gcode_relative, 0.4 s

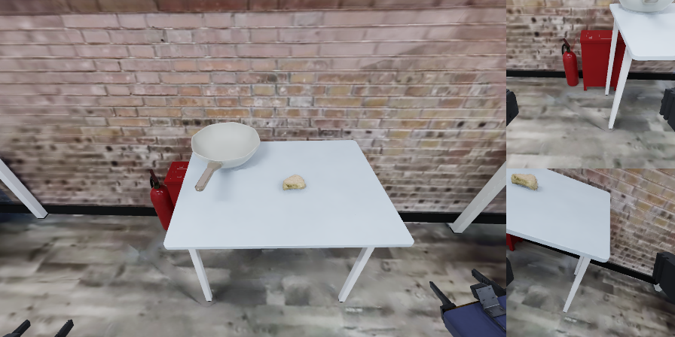R 555 -423 165, 93 2 -36, 13 -94 31, 82. L 487 424 136, 92 -1 -39, -1 -100 1, 82. Base. Head 0 41. Camera 325 -2 684, 76 1 -65, 0 -100 -2

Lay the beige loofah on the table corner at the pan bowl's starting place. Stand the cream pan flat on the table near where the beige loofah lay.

M100 (base) 19.9 -5.2 0.6
